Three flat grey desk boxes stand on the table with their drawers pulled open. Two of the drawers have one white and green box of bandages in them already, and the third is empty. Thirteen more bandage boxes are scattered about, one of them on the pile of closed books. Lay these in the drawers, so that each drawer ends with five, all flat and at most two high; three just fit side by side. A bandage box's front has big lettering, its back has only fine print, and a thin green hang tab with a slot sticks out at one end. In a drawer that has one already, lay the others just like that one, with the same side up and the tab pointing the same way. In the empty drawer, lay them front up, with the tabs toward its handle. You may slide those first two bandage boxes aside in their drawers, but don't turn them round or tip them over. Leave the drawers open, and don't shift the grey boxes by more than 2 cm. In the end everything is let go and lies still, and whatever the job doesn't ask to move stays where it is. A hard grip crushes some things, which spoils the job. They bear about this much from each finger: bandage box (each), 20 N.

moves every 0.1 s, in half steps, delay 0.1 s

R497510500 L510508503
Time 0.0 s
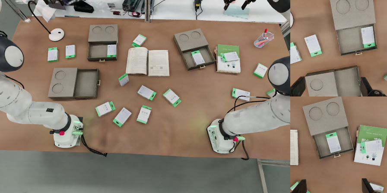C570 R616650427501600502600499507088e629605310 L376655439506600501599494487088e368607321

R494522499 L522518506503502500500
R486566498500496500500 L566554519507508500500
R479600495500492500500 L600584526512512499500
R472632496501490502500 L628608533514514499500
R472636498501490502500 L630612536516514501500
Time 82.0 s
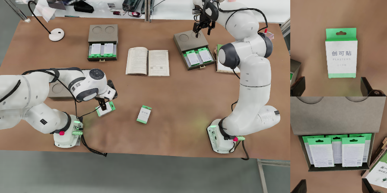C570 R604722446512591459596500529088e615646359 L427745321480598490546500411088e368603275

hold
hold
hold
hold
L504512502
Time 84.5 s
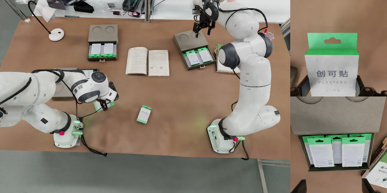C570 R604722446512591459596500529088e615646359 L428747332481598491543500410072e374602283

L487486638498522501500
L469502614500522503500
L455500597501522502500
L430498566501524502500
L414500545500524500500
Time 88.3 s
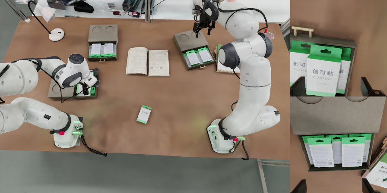C570 R604722446512591459596500529088e615646359 L406745350482598496525501403088e369603277

L633502435501460492500
L629502436501460492500
L630502437502462493500
L632502436502462493500
L632502436504460492500
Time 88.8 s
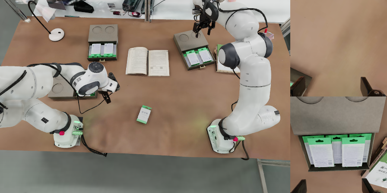C570 R604722446512591459596500529088e615646359 L440745333491599494558500419088e375602283

L630502437505460494500
L629502436504462495500
L630502437504462495500
L627502444506460495500
L630504440508460497500
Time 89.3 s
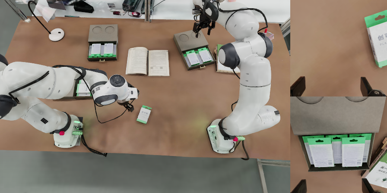C570 R604722446512591459596500529088e615646359 L474745317499600497584499446088e387604296

L624504442506462498500
L615502448506466498500
L575506467506478501500
L540508483504488502500
L509508499
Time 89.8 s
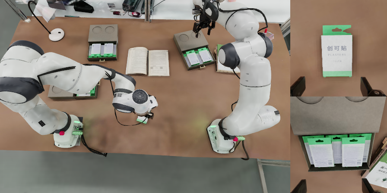C570 R604722446512591459596500529088e615646359 L498746306501600501595500468088e401610309

L503504500
hold
hold
L502512506
L503522515
L508558524
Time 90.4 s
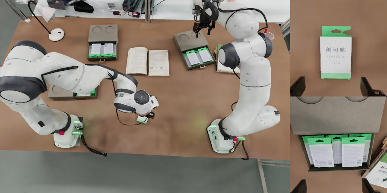C570 R604722446512591459596500529088e615646359 L498748307500600502595500469088e404612312

L510582527500502500500
L509582516
L506560505
L503534500
L502528499
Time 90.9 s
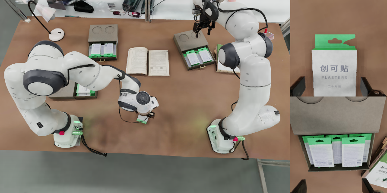C570 R604722446512591459596500529088e615646359 L499765311500600502595500468088e412620318

L501520502
L501512502
L501504502500500500484
L502504499500500500484
L500504500500500500487
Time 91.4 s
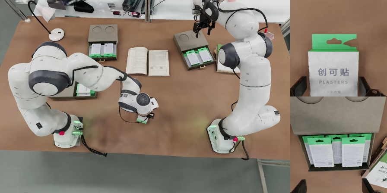C570 R604722446512591459596500529088e615646359 L499768311500600501595500468075e414621319

hold
L500492500
L500482500
L494442502
L486408505500504500500
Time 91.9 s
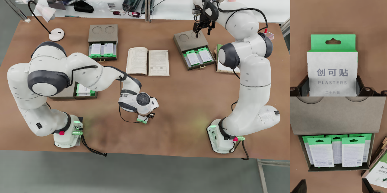C570 R604722446512591459596500529088e615646359 L500764311501600501595499468072e410618316

L450398529501514502500
L419414545500522503500
L388456564496530501500
L382480572497534500500
L377500573499534498500
